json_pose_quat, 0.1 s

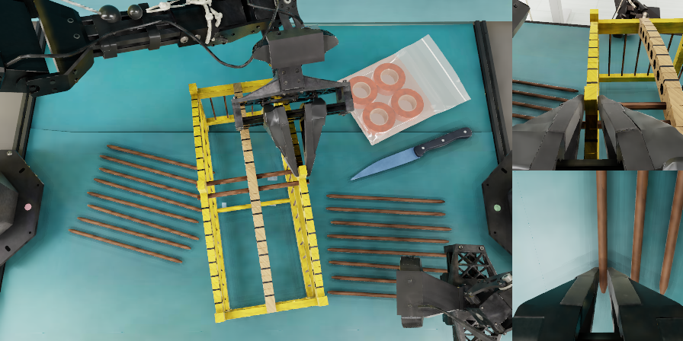R -139 -291 12, -1 0 -100, 100 -5 -1, 5. L 24 -50 191, -94 -15 -30, -15 99 -1, 9. Camera -135 6 694, 29 1 -96, 0 -100 -1
{"right": {"position": [-0.139, -0.291, 0.012], "rotation": [0.004, -0.726, -0.687, 0.001], "gripper": 0.005}, "left": {"position": [0.024, -0.050, 0.191], "rotation": [0.588, 0.059, -0.805, 0.050], "gripper": 0.009}}

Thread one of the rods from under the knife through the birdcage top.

{"right": {"position": [-0.138, -0.291, 0.014], "rotation": [0.006, -0.726, -0.687, 0.001], "gripper": 0.000}, "left": {"position": [0.024, -0.050, 0.179], "rotation": [0.578, 0.059, -0.813, 0.047], "gripper": 0.000}}
